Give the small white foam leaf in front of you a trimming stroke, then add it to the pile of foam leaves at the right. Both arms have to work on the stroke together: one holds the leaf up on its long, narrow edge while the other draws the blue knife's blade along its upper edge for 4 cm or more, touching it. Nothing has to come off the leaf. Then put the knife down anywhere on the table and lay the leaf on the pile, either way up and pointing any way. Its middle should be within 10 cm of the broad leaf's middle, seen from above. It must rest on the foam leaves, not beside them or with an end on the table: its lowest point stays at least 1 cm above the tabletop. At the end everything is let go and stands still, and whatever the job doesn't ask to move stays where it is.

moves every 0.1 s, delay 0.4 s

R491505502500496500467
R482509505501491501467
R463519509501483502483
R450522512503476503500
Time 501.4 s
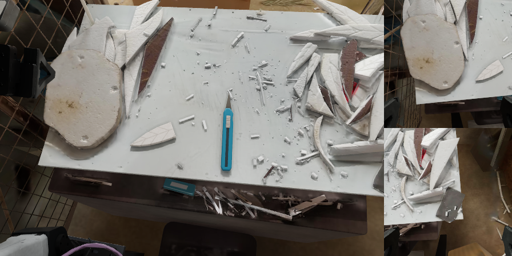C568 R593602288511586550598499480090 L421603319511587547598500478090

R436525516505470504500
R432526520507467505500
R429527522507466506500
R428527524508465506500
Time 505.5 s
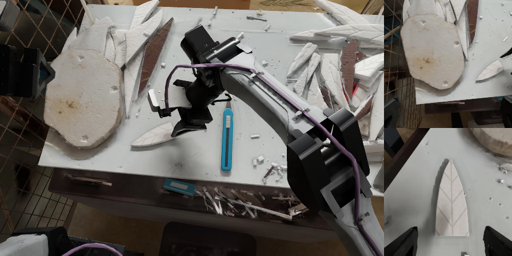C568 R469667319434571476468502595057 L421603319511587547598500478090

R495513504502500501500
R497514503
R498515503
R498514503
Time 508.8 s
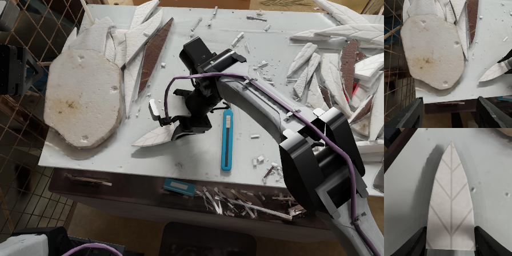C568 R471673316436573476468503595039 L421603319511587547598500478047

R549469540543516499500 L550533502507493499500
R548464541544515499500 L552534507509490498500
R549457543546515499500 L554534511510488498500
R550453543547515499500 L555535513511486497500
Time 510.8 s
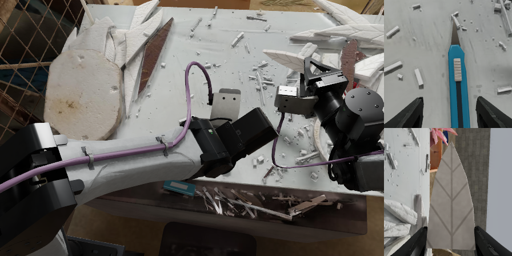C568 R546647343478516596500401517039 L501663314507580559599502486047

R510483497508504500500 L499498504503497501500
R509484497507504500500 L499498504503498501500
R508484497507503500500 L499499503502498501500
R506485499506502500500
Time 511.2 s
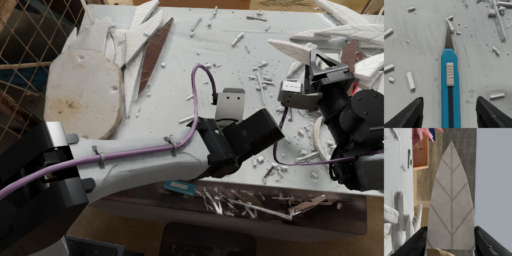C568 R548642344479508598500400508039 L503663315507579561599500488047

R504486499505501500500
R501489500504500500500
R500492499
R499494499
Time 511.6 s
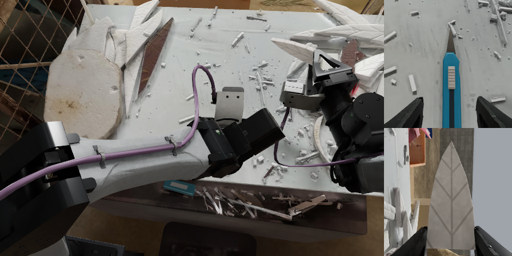C568 R549641343482505598499400505039 L503663316506578563600501490047

R499496499
R499497500
hold
hold
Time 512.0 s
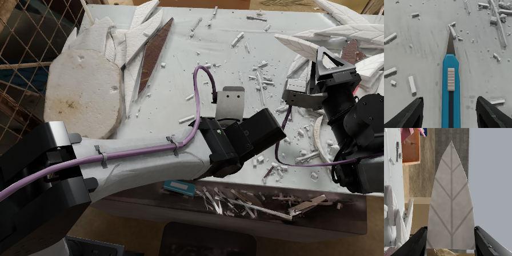C568 R550639343483502598499400502039 L503663317505577563600501491047

hold
L501508501
L502515503
L502522504
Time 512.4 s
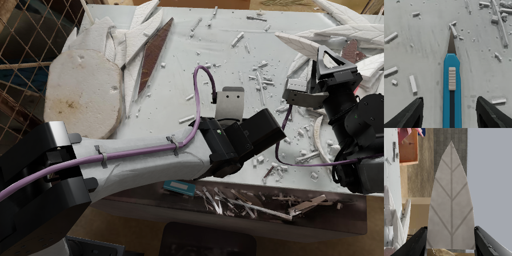C568 R550638343483501598499400500039 L503663316505577563600501491047

L502523505
L502521504
L501519503
L499515502
L498513501
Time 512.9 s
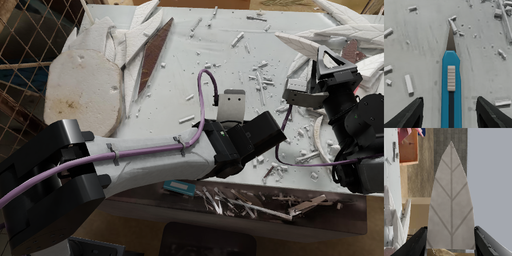C568 R550638343483501598499400500039 L503667317504578563600502491047

L497512501
L497514501
L496516500
L495516500
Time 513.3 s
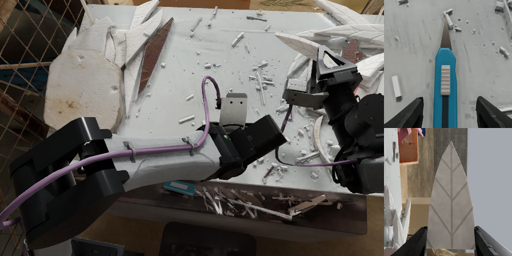C568 R550638343483501598499400500039 L505671317505577563600501491047

L495512500
L496508500
L496506500
L495506500
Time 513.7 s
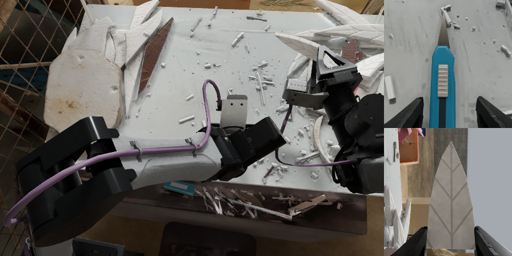C568 R550638343483501598499400501039 L505674318505577563600501491047

L495506500
L495505500
L497503501
L499501501
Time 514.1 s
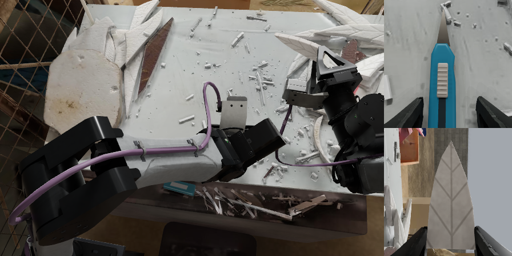C568 R550638343483501598499400501039 L505675318506577564600500491047

hold
hold
hold
L500501500500501500460
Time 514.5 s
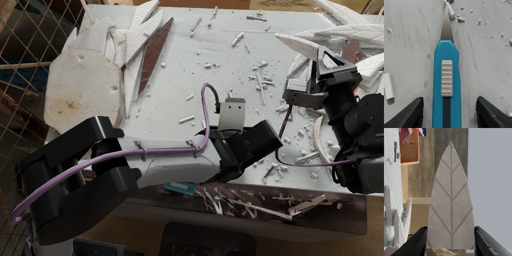C568 R550638343483501598499400501039 L504676318505577563600501491047

L500501500500501500460
L499500500500500500474
L500500500500500500476
L499500500500500500476
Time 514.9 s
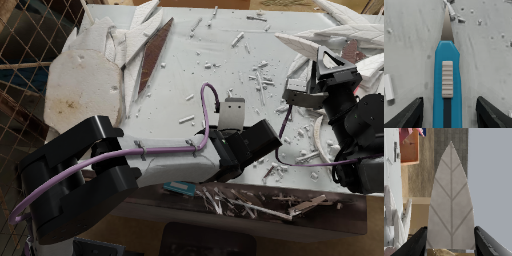C568 R550638343483501598499400501039 L504676318505577563600501490037

L499500500500500500476
L499492500
L499484500
L499466502
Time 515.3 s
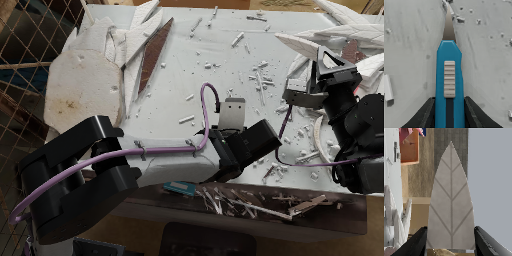C568 R550638343483501598499400501039 L504676318506577563599501490025

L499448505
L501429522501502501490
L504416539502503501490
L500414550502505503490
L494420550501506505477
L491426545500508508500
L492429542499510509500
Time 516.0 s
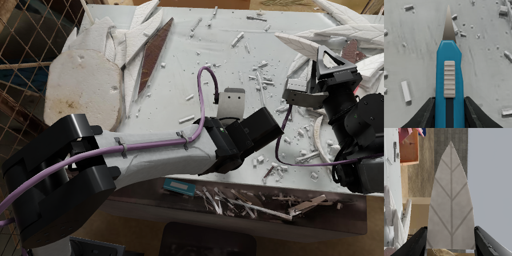C568 R550638343483501598499400501039 L504666321504578562599503490024

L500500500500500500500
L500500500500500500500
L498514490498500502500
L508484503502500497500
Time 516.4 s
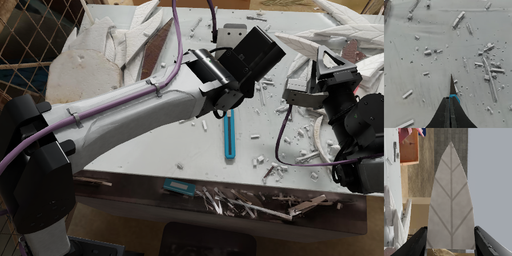C568 R550638343483501598499400501039 L504640341506575566599503488000

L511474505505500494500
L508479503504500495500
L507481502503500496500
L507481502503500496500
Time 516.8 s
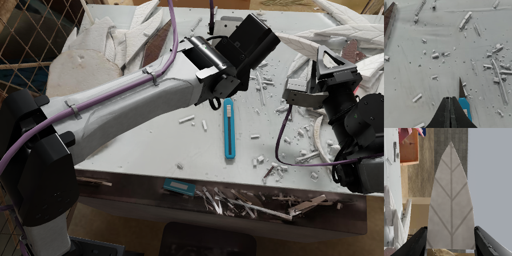C568 R550638343483501598499400501039 L501642342503577564599507487000

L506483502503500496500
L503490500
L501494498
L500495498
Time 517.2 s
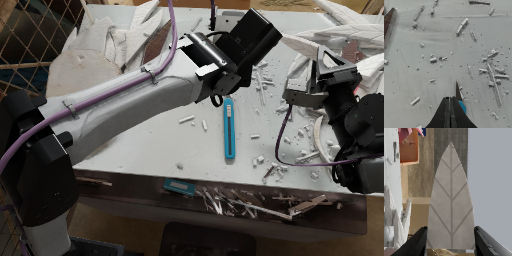C568 R550638343483501598499400501039 L502640343504576565599505487000

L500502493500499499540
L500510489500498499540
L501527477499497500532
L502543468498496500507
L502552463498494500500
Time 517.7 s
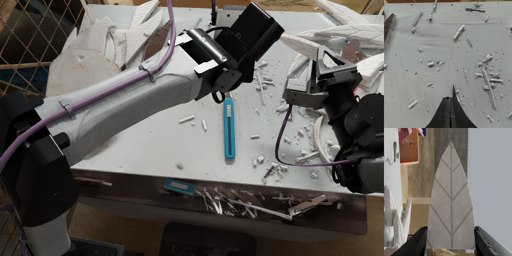C568 R550638343483501598499400501039 L503637344506575566599503488007

L502552464499493499500
L502543471501492497500
L501537477501492497500
L499529486502493498500
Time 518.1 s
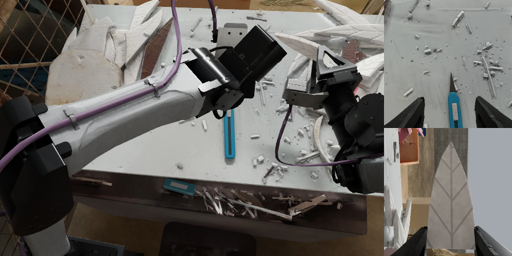C568 R550638343483501598499400501039 L504645336505577564599503488045

L497525491501494500500
L495521495501496501500
L494519497501497503500
L493519498500498504500
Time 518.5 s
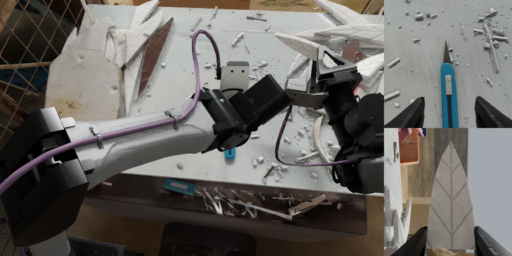C568 R550638343483501598499400501039 L505656325504578563600500492045

L494517498500498505500
L494517498500499505500
L493517498500499505500
L494516498499499505500
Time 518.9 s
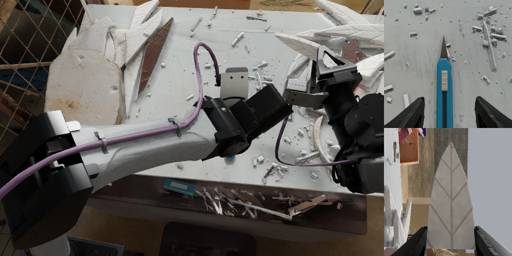C568 R550638343483501598499400501039 L506657324505577564600497495045

L495513498499499504500
L497507499
L498501499
hold
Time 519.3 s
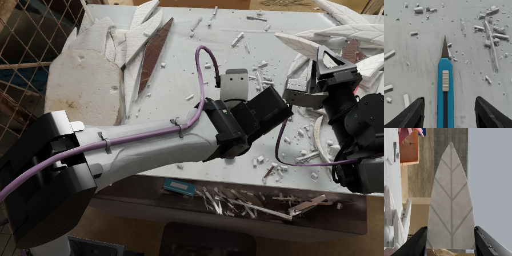C568 R550638343483501598499400501039 L505659324504577564600498496045

hold
L499508501
L499516502
L500523504
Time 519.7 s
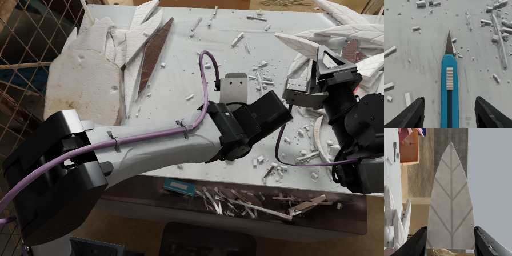C568 R550638343483501598499400501039 L505662323501577564600501497045

L501525506
L502521507
L504515507500501498500
L504509507
L504508506
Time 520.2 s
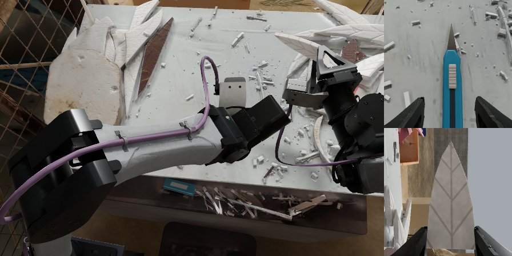C568 R550638343483501598499400501039 L504666323500577563600503497045

L502510505
L501512505
L500513504
L500512505
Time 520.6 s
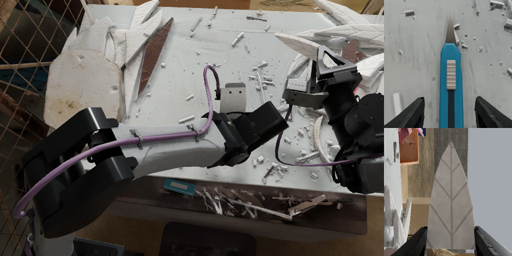C568 R550638343483501598499400501039 L504671323500577564600502497045

L500508505
L500505505
L500503505
L500503505
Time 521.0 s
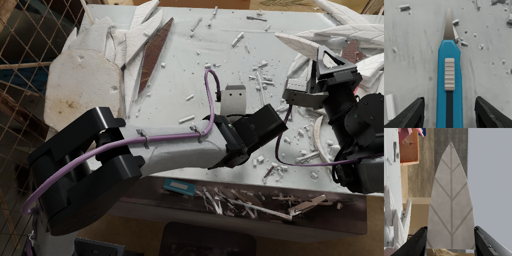C568 R550638343483501598499400501039 L505674323501577564600502497045

L500503503
L501503501
L502502499
L502501499
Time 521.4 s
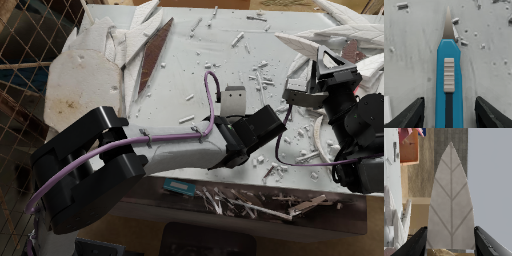C568 R550638343483501598499400501039 L505675324501577564600501497045

hold
hold
hold
hold
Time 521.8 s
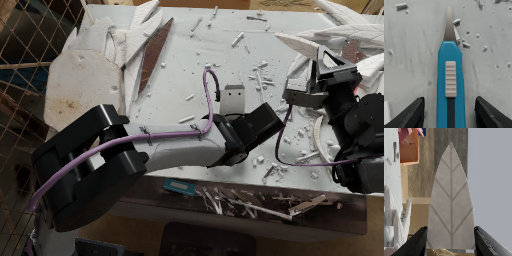C568 R550638343483501598499400501039 L505676325501577563600501496045

L500499500500500500460
L500499500500500500460
L500499500500500500475
L500500500500500500476
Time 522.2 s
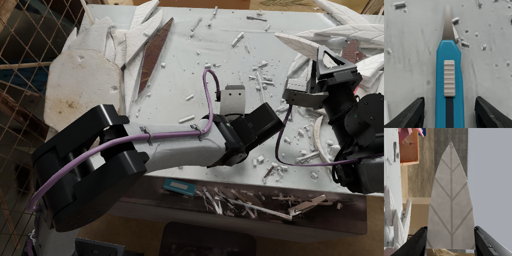C568 R550638343483501598499400501039 L505676325502578563600501496045

L500500500500500500476
hold
L500491500
L500482500
L500463503500501501490
L499443507
L499421523501504501490
L498405538503506501490
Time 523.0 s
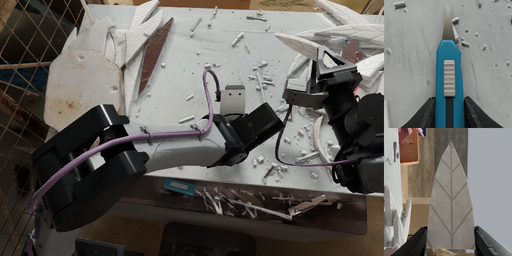C568 R550638343483501598499400501039 L505676325502578563600501496025

L494402547503509503490
L489408546502511506490
L489415540500515509490
L491420536499519509490
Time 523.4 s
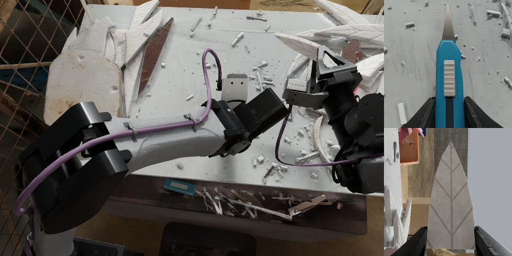C568 R550638343483501598499400501039 L505664328501579562600504494025

L499444522499527509490
L505474508497533509490
L511501494496538510490
L519502489497541506490
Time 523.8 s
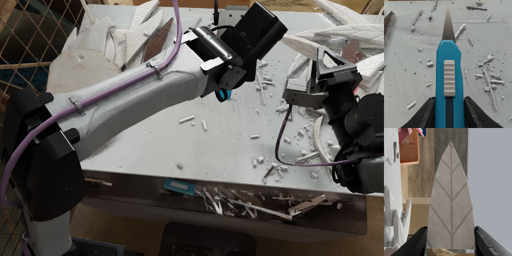C568 R550638343483501598499400501039 L504635347505575566599504487025

L523498489500542502490
L525486491502542497490
L526478493504541494490
L527474493505541492490
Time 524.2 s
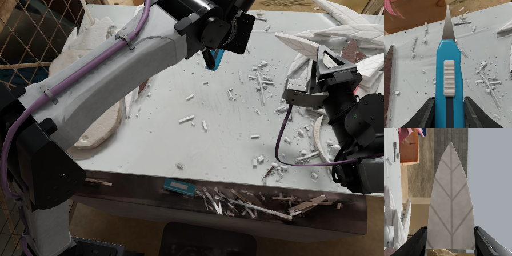C568 R550638343483501598499400501039 L504627352517578560591511460025

L527475493505541492490
L527477492505540492490
L524483495505531492490
L518496494503521494490
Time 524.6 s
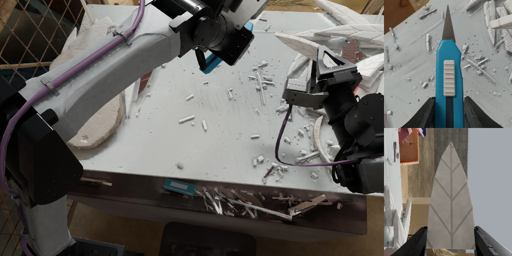C568 R550638343483501598499400501039 L508632349534583545569511429025

L513503494502513496490
L510502497502508496490
L509498499502505496490
L509494501502503495490
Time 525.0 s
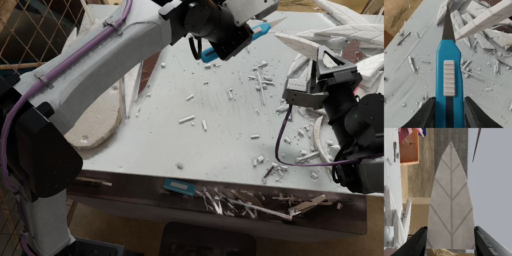C568 R550638343483501598499400501039 L513629348550580533543510410025

L509493501502503495490
L508493501502503495490
L507494501501502496490
L506495501501502497490
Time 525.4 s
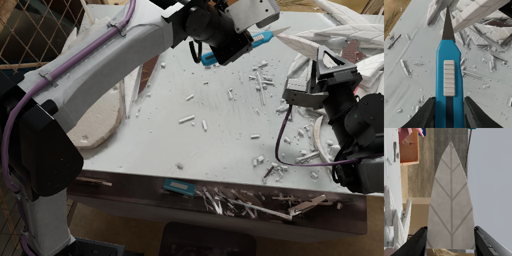C568 R550638343483501598499400501039 L514632347552580530537510408025

L504495501
L503496501
L502497501
L501497501
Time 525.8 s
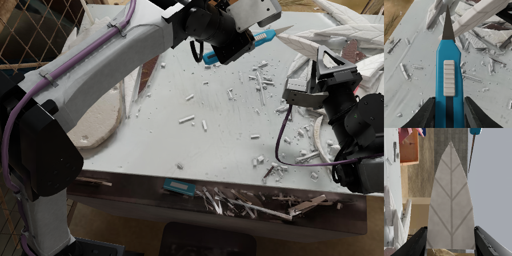C568 R550638343483501598499400501039 L515631347554579529536510407025

L501498501
L500497501
L500497501
L500497501
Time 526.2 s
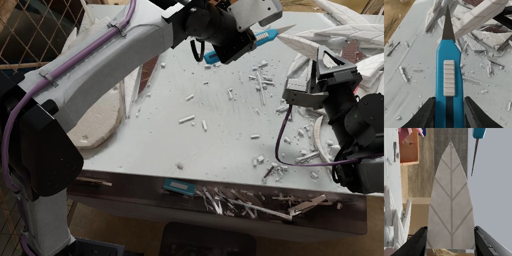C568 R550638343483501598499400501039 L516631347555578529535510407025

L500497501
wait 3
L499502499
L499502499
L494510500
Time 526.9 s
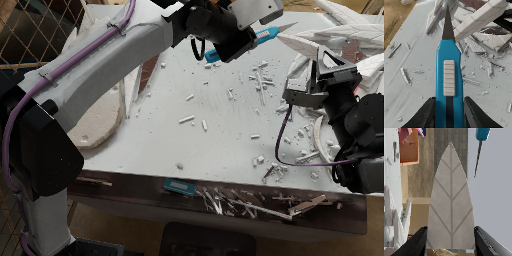C568 R550638343483501598499400501039 L516630347556578530535510407025

L489518500
L487523501
L488519502
R500497500 L494505501
R500494500 L498500497
R500494500 L503496491
R500494500 L506494488
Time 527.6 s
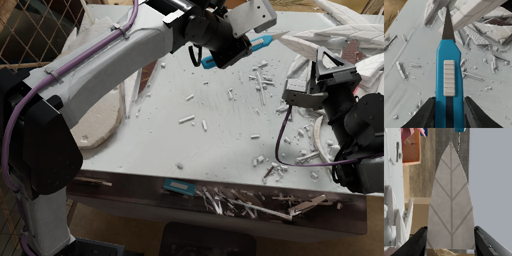C568 R550639343482503598499400502039 L514637348554579528535509407025

R500494500 L510493485
R500495500 L512491484
R500495500 L516490481
R500495500 L518489478
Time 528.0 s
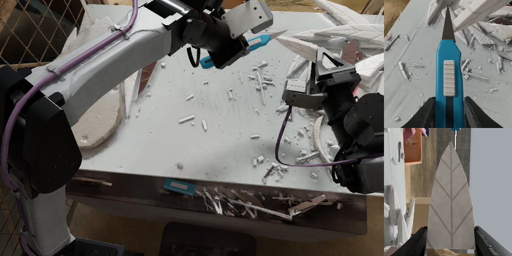C568 R550640343482503598499400503039 L513638349555578530536510407025

R500496500 L519491477
R499497500 L517494478
R499498500 L515496478
L512499480
